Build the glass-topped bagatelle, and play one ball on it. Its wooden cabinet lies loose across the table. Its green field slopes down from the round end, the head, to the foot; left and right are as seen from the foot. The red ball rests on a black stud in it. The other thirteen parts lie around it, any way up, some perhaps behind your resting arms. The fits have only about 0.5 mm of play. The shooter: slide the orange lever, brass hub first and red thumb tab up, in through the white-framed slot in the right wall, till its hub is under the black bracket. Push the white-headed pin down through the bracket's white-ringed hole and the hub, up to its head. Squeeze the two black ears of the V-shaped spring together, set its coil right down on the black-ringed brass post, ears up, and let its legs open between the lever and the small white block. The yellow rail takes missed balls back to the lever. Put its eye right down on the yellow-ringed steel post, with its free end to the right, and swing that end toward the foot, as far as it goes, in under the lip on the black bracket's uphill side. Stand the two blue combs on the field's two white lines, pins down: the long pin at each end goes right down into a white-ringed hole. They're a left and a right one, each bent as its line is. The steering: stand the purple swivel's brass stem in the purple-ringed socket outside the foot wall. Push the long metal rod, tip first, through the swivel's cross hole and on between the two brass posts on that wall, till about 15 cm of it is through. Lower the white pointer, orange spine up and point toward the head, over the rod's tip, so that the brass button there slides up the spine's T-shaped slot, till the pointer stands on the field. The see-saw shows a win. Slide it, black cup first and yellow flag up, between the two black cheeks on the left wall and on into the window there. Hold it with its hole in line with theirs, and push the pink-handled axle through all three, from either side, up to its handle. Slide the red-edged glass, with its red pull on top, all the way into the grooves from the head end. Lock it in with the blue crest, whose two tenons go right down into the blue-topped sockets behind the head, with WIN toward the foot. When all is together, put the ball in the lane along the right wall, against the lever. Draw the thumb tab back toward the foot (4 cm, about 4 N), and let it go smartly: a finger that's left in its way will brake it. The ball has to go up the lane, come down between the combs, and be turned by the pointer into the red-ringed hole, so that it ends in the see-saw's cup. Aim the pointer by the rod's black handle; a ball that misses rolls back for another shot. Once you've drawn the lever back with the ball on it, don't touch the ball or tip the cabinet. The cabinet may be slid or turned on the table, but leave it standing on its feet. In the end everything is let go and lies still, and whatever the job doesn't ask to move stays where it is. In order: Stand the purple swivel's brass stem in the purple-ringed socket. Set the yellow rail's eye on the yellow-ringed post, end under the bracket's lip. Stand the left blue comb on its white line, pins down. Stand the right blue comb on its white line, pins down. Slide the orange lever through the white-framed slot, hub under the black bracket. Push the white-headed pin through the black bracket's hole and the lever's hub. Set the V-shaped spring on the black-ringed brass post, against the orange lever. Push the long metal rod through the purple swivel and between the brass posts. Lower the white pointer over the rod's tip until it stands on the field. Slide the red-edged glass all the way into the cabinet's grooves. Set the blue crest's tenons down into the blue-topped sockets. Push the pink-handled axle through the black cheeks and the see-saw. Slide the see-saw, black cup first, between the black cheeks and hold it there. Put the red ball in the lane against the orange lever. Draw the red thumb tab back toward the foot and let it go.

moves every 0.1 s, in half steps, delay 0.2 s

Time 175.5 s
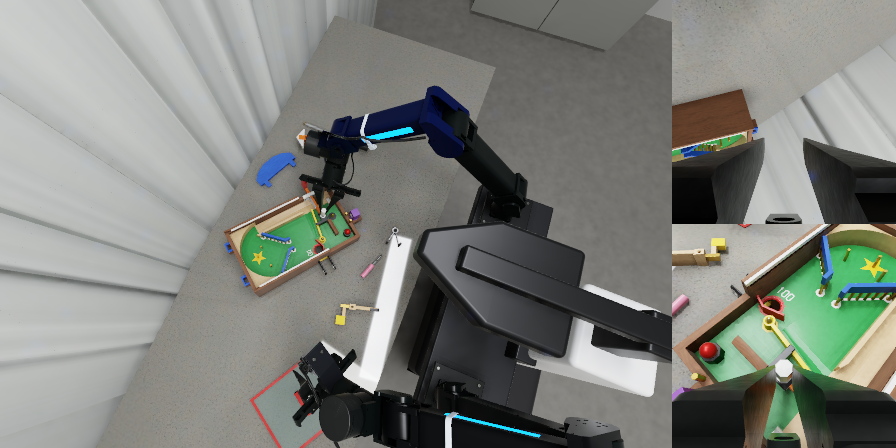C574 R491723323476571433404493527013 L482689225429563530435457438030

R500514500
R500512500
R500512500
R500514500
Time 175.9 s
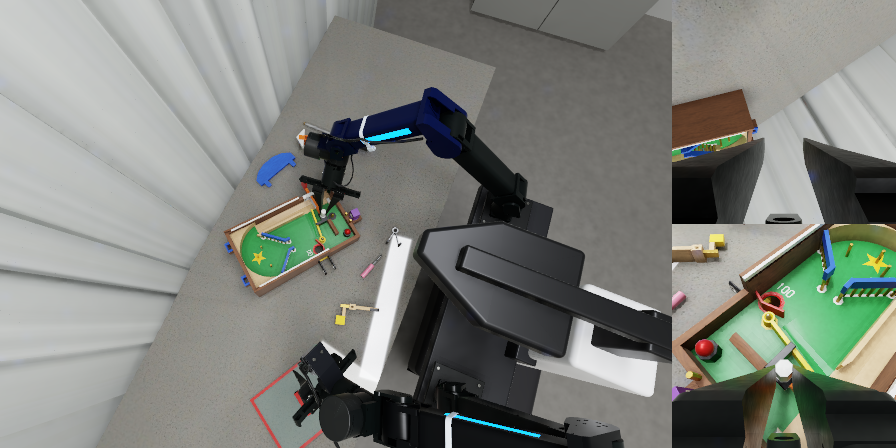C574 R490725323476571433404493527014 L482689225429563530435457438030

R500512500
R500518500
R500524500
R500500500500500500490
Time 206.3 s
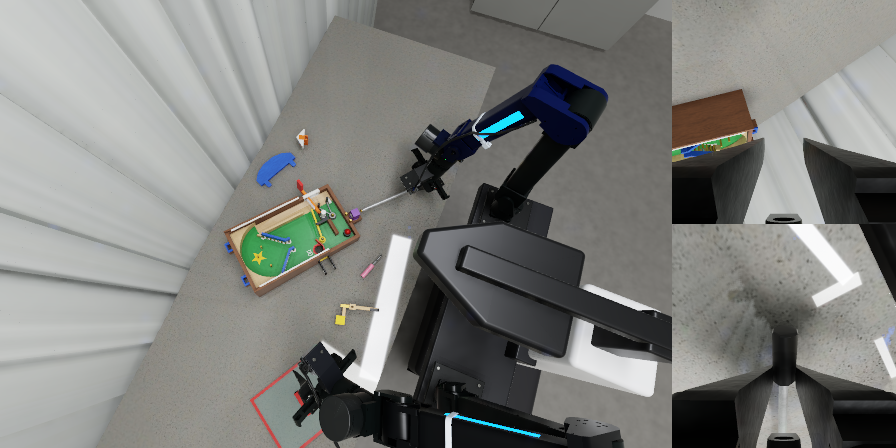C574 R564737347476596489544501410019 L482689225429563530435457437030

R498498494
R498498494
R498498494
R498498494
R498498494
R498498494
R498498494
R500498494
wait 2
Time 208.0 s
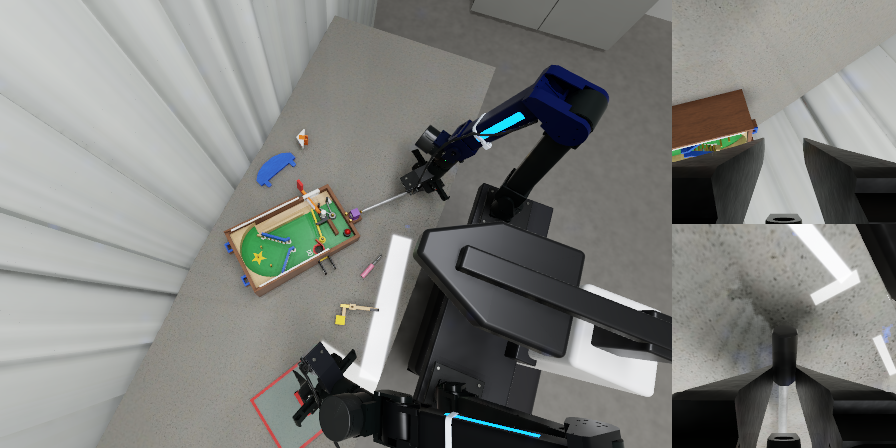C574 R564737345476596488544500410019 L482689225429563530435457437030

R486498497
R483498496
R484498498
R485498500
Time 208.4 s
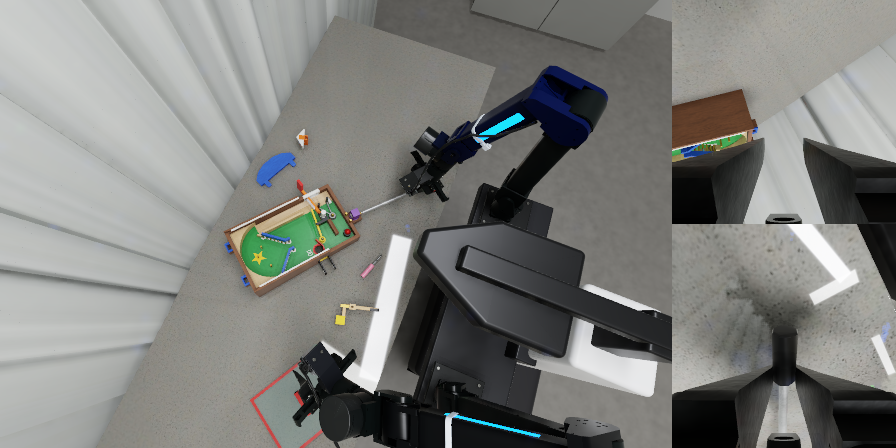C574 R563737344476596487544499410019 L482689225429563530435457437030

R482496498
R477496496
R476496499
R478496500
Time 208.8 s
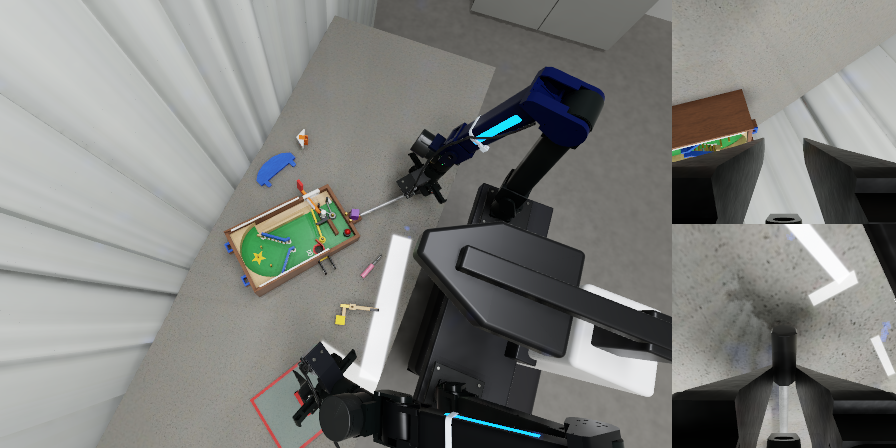C574 R561736343477596487544499410019 L482689225429563530435457437030

R476494499
R471494497500500506490
R500500500500500500490
R500500500
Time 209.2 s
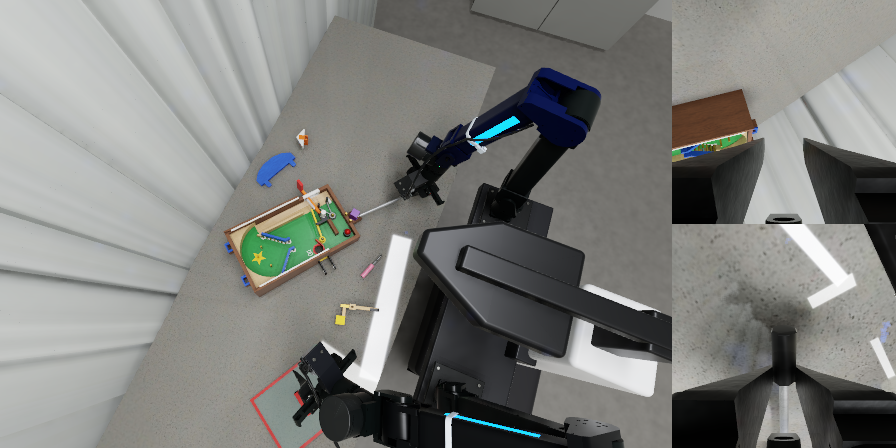C574 R560737342479597488544498410019 L482689225429563530435457437030

hold
hold
hold
hold
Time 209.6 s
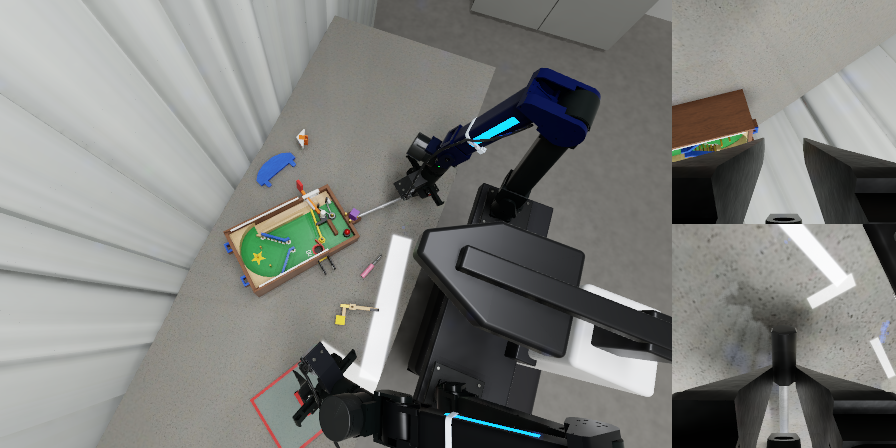C574 R560737342479597488543498410019 L482689225429563530435457437030

hold
R507500506
R516502509
R514502507
R512502508
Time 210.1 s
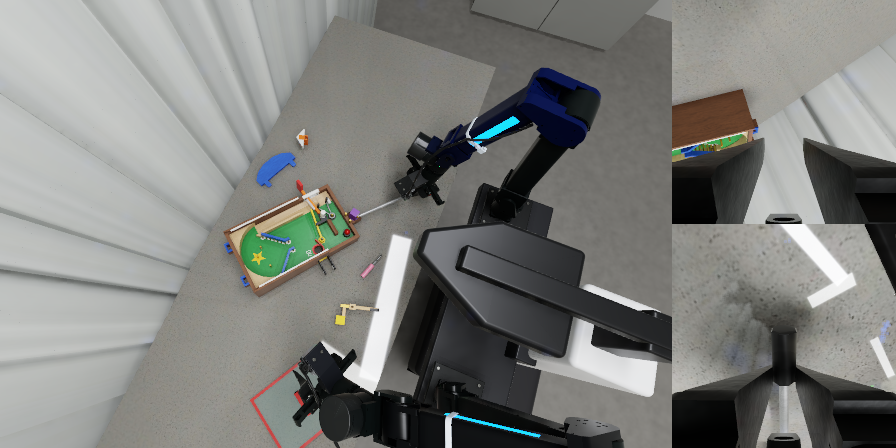C574 R561737342479597487544498410019 L482689225429563530435457437030

R514502507
R518502508
R510502504
R503500507501500502490
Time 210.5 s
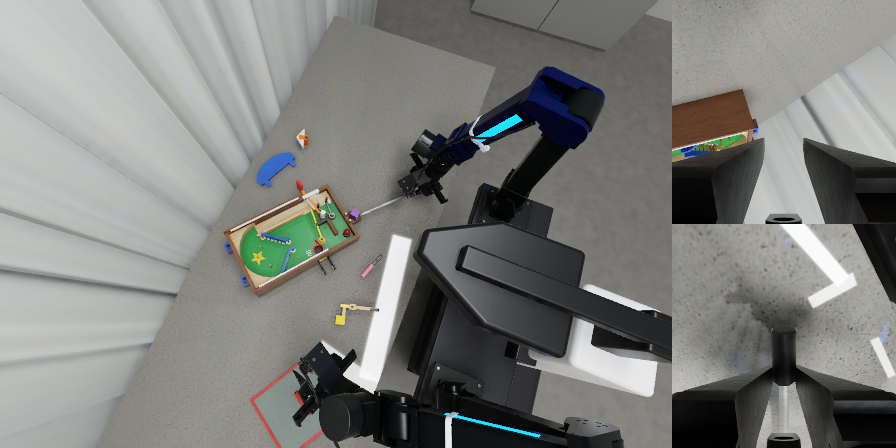C574 R563737343478597488544498410019 L482689225429563530435457437030

R498496512501500504490
R497494514501498508490
R499496509
hold
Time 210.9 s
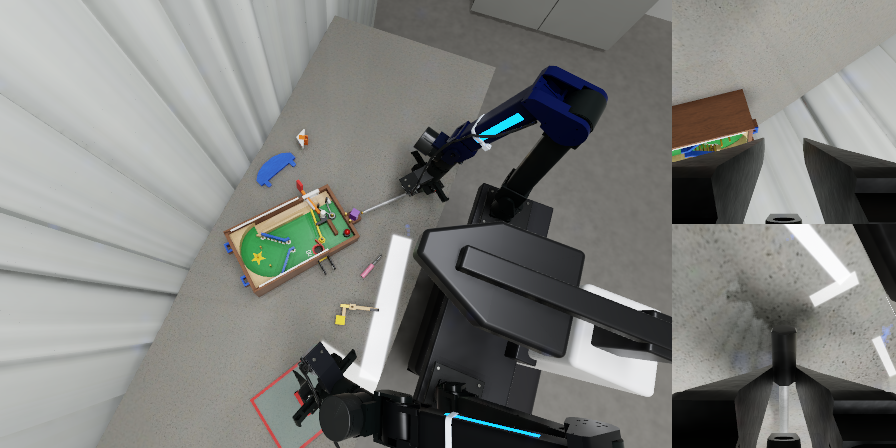C574 R563737345476596488544500410019 L482689225429563530435457437030

hold
hold
hold
R502502499502502495490
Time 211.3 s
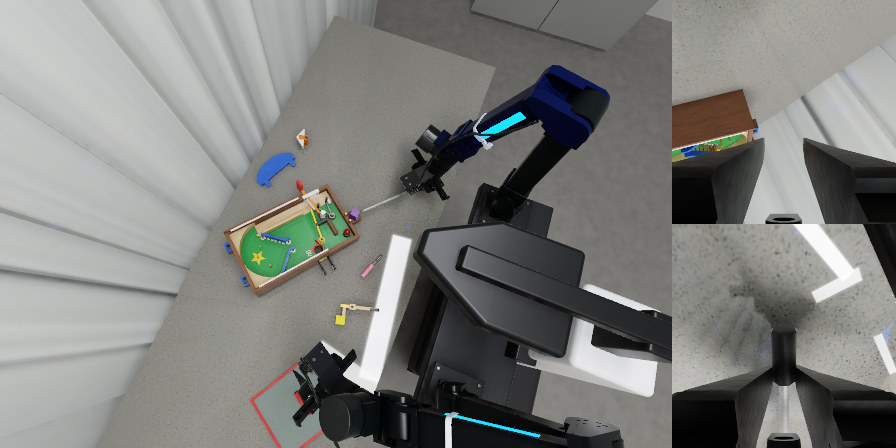C574 R563736346474596488545501411019 L482689225429563530435457437030

R502502499503504490490
R502504499504504488490
R501504504504504490490
R501502504503504492490
R501500504502504495490
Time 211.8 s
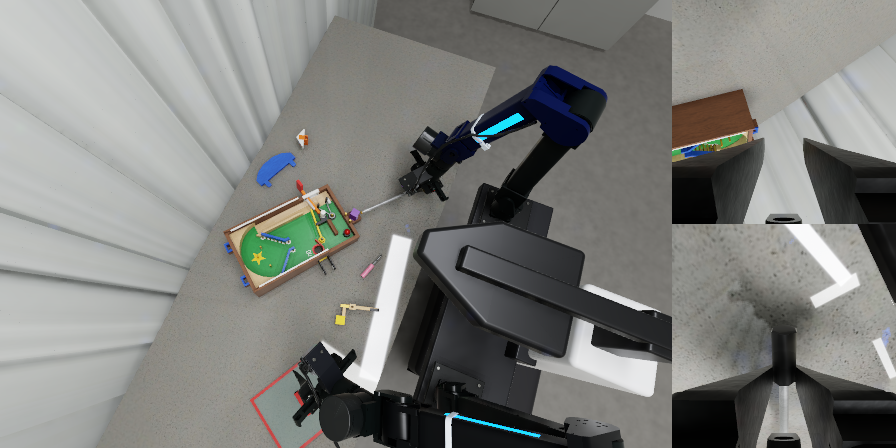C574 R563737345478597489544500410019 L482689225429563530435457437030

R496500500
R490498497
R488498498
R486498497
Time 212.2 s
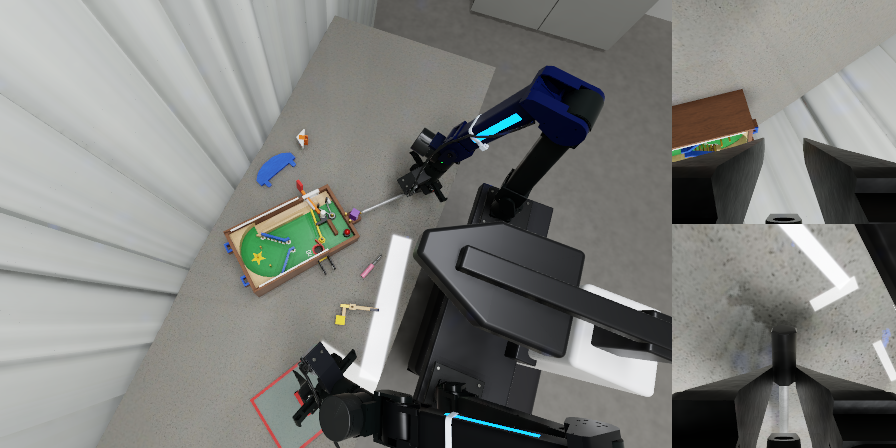C574 R563737345480597489543499410019 L482689225429563530435457437030

R479496496
R474494495
R500500500500500500490
R500500500500500500490
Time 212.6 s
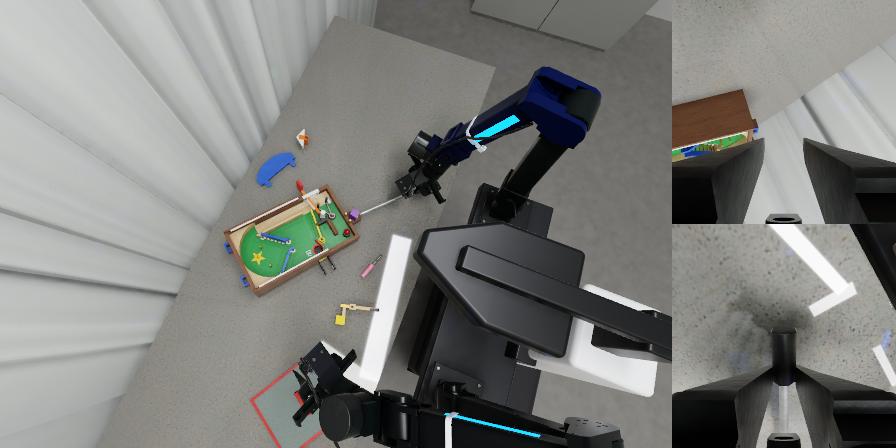C574 R563737344483598491542499409019 L482689225429563530435457437030

hold
hold
hold
R503500501
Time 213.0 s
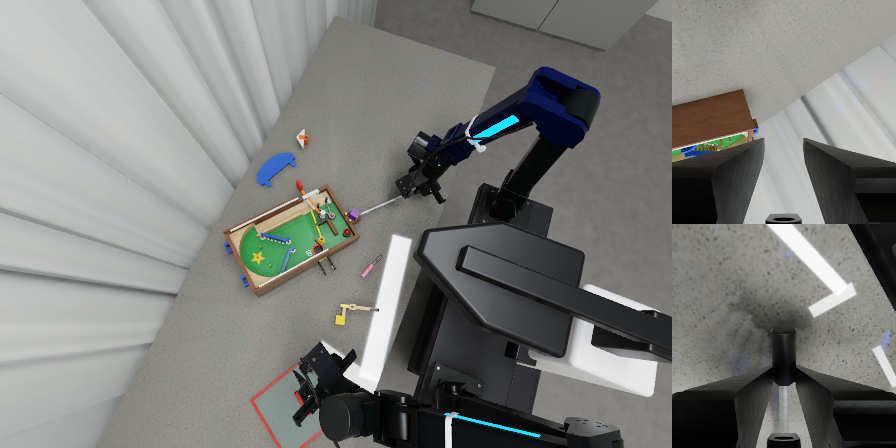C574 R563737344484598491542498409019 L482689225429563530435457437030

R507500506
R506498509500500504490
R502498510499500509490
R498498505500498506490
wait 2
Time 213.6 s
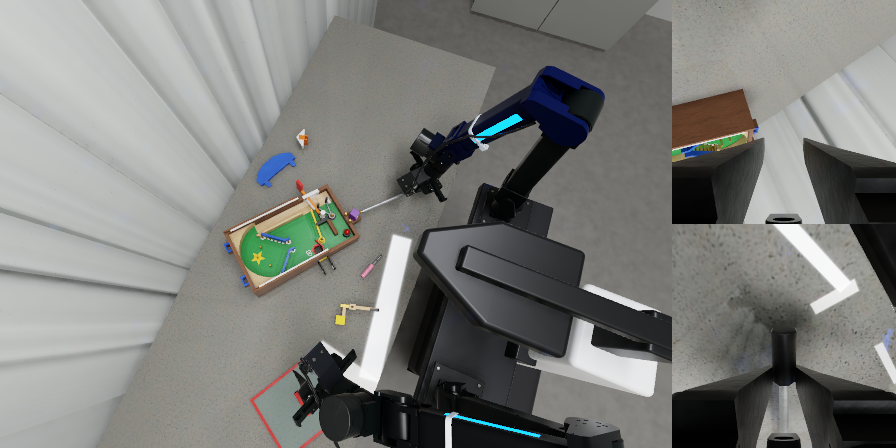C574 R563737345481598491542500409019 L482689225429563530435457437030

hold
R502502499
hold
R496502495
R489500494
R487500494
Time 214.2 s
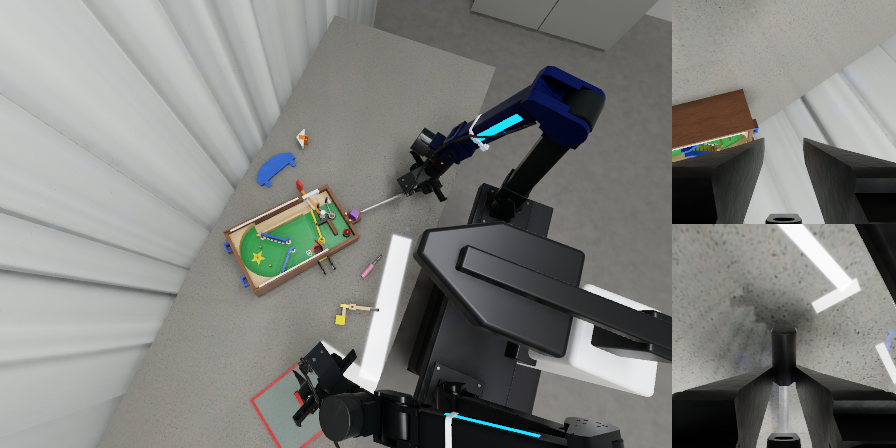C574 R563737345480598491543500410019 L482689225429563530435457437030

R486498497
R479496496
R474496495
R476496494498504505490
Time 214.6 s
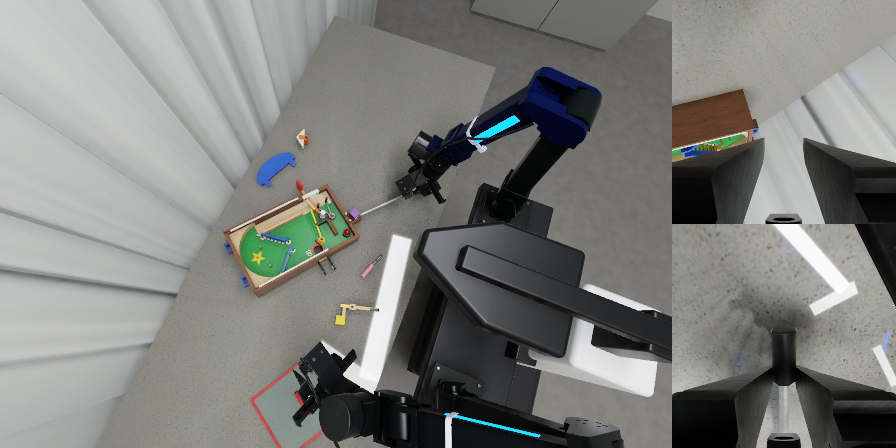C574 R562737344482598491544500410019 L482689225429563530435457437030

R470494495499502507490
R466492496499504507490
R468492500500506506490
R470494501500508506490
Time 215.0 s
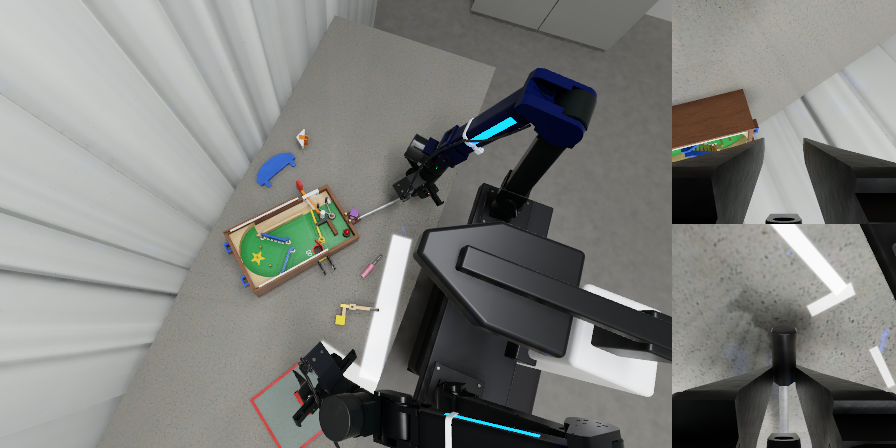C574 R560737342483598490545498411019 L482689225429563530435457437030

R474494504502508506490
R475494503501506504490
R475496503501506504490
R478496504503508503490
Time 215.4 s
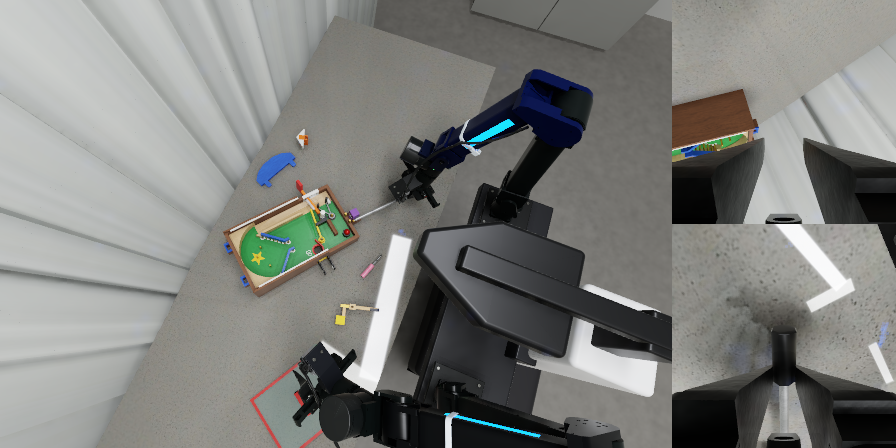C574 R557736340482598489545498411019 L482689225429563530435457437030

R479496506503508503490
R474496506503506503490
R500500500500500500490
R500500500500500500490
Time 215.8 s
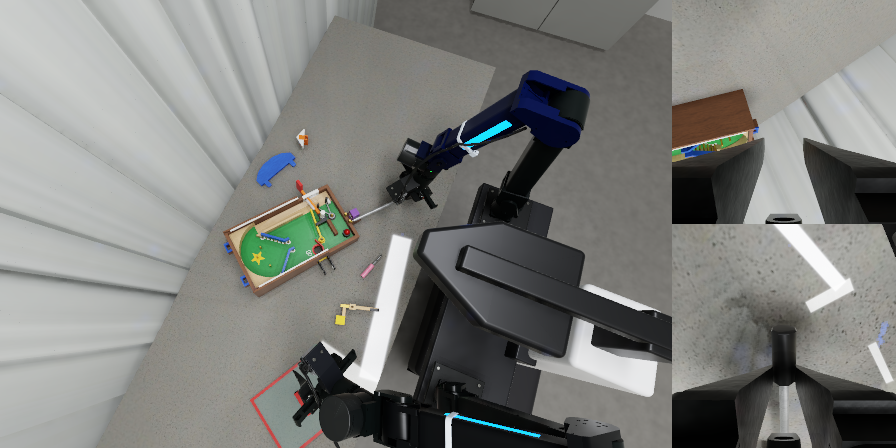C574 R556736339483598489545497411019 L482689225429563530435457437030

hold
hold
hold
hold
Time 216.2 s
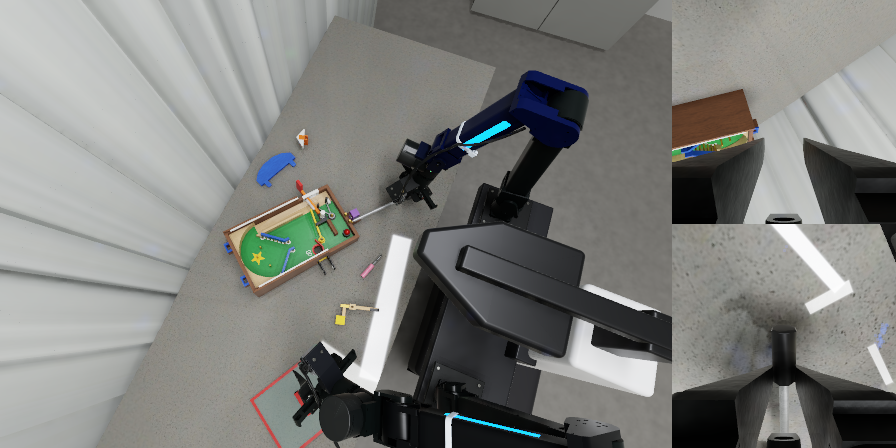C574 R556737339483598489545497411019 L482689225429563530435457437030

R503498503503500503490
R510498503506500504490
R522500506505500502490
R532502509
R537504518
R539506521
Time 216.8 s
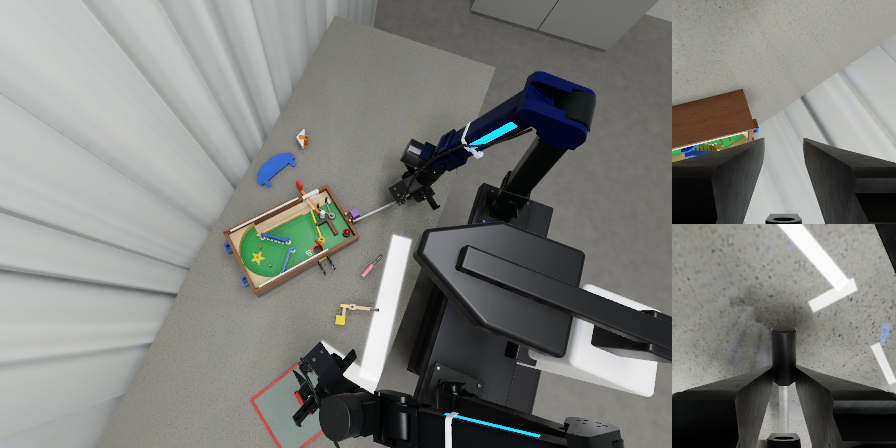C574 R558736339481598490545500411019 L482689225429563530435457437030

R534506525
R527504526
R517502526
R509502522
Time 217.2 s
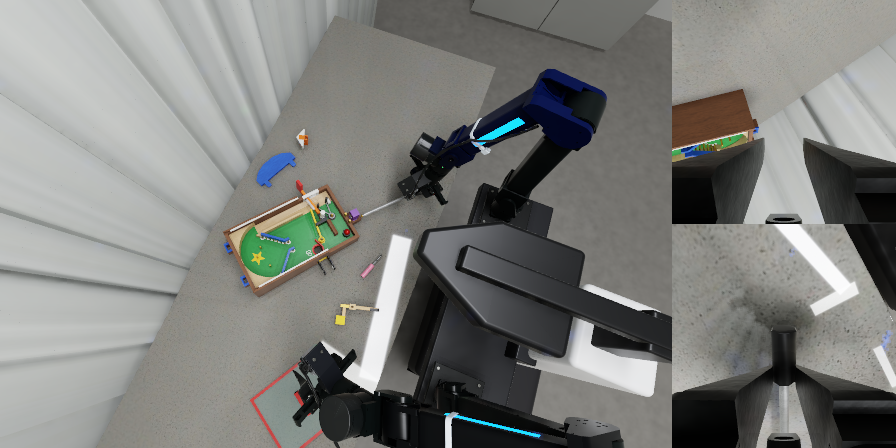C574 R564737344481598492544501410019 L482689225429563530435457437030

R499502520
R495500515
R499500507
R497500499
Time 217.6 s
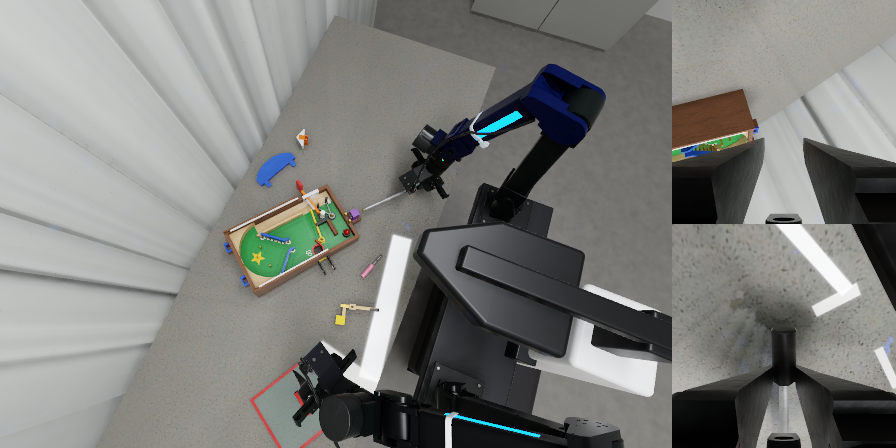C574 R564737348481598492545501410019 L482689225429563530435457437030

R496500495
R493500494
R495500493
R495500493
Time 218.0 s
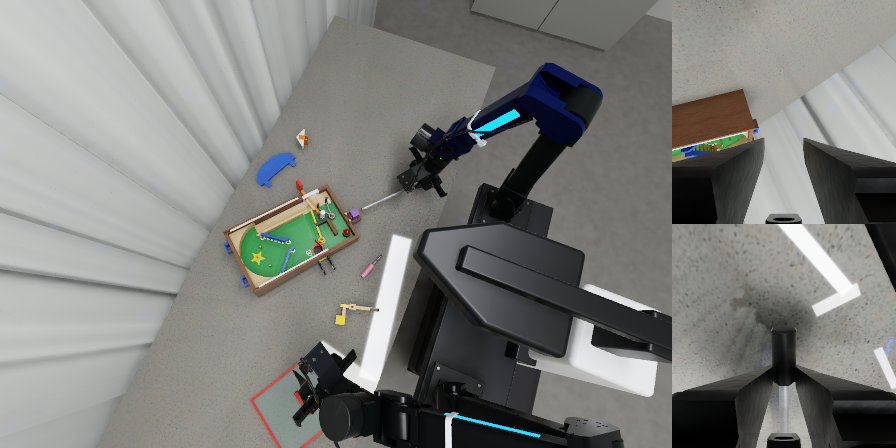C574 R563737349481598491545501411019 L482689225429563530435457437030

R496500495
R497500497
R497500497
hold
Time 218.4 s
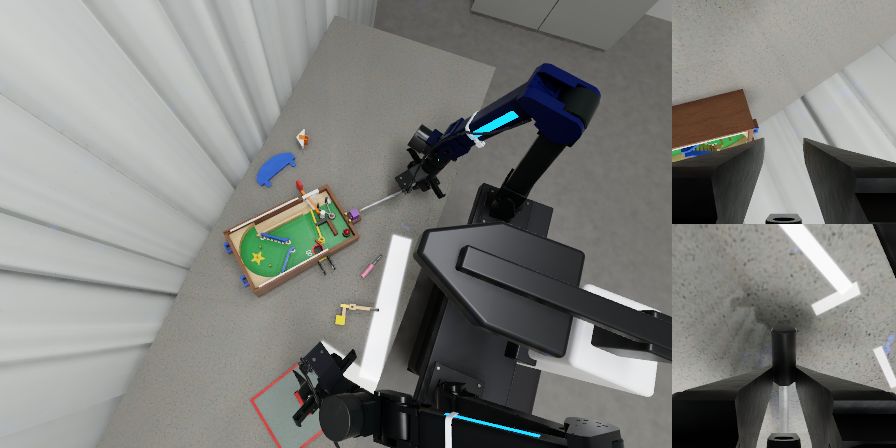C574 R561737348481598491546501411019 L482689225429563530435457437030

hold
R504500499
R504500499
hold
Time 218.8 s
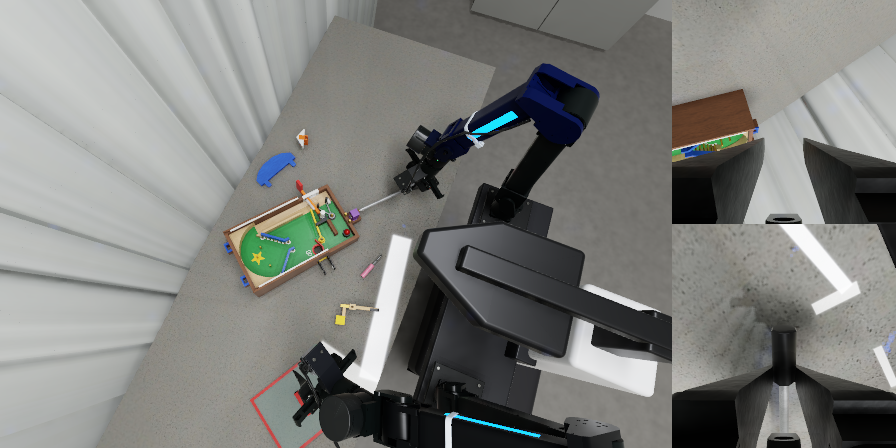C574 R561736347481598491545501411019 L482689225429563530435457437030

hold
R503502501
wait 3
R502504499
R503506497
R503506497
R503504497
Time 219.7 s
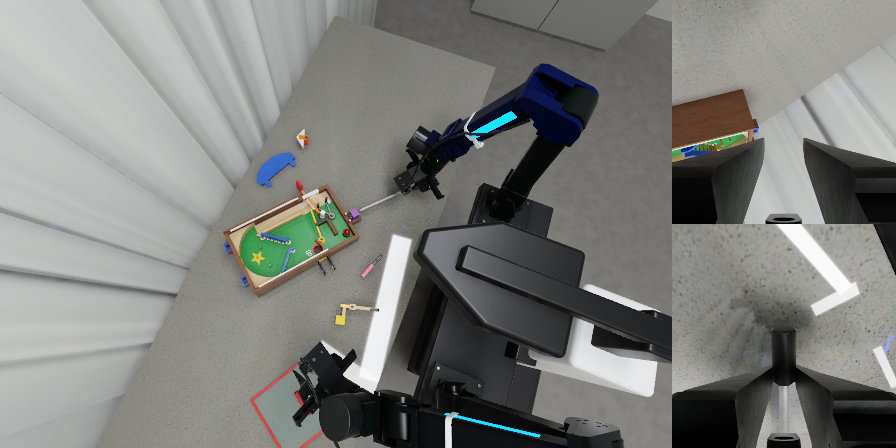C574 R561737347481598491545500411019 L482689225429563530435457437030

hold
hold
hold
R501500497
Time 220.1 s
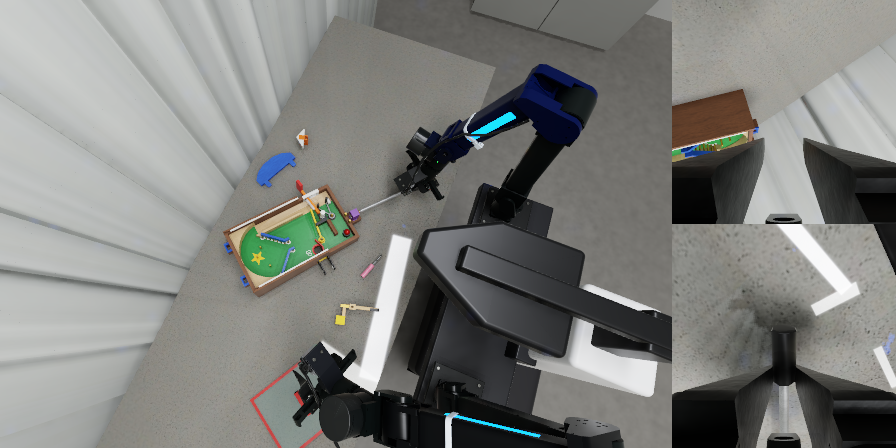C574 R561737347481598491545500411019 L482689225429563530435457437030

R500500496
R499500496
R497500497
R495500498
R493498499
R493498499
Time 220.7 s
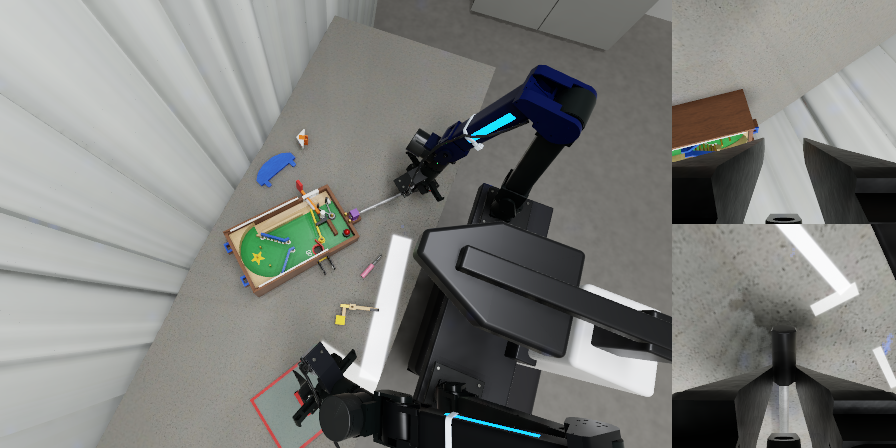C574 R561737346482598491545500411019 L482689225429563530435457437030

R493498499
R493498499
R491498499
R493498499
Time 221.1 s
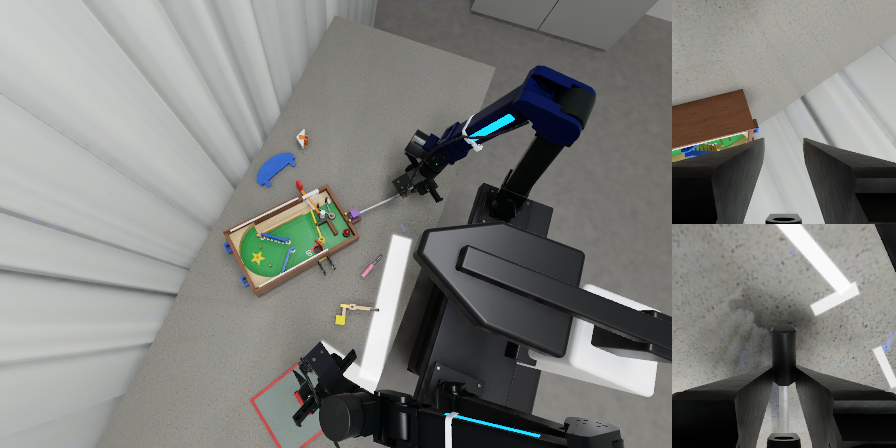C574 R560737345482598491545500411019 L482689225429563530435457437030

R492498497
R492498497
R492498497
R492500497
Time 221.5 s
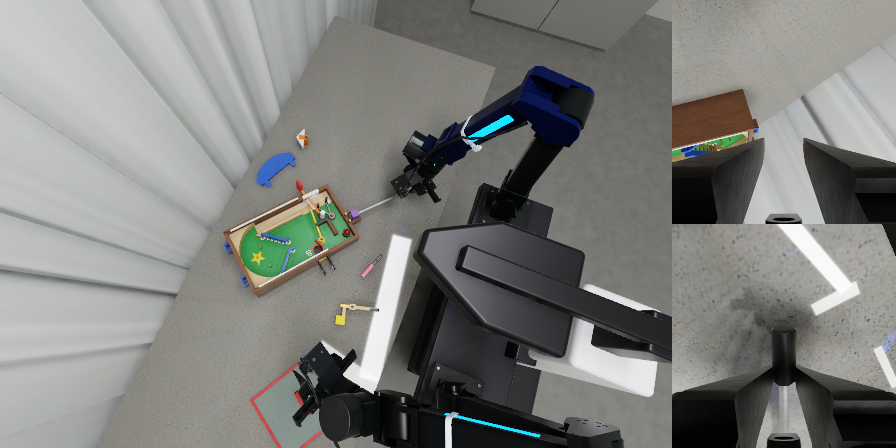C574 R559737345482598491545501411019 L482689225429563530435457437030

R492498497
R492498497
R491498495
R489498494
